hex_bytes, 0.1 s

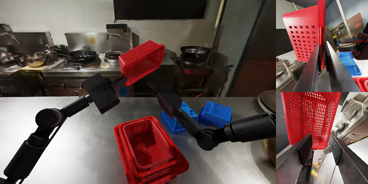R 59 281 528, -57 -33 75, 19 83 52, 34. L -64 244 526, 81 -28 52, 59 40 -70, 6. Base. Camera 580, -1 51 86, 100 1 0

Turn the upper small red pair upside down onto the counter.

7AB80F7786DA6E47939AC70C75F7167F57188E7FFF800800800
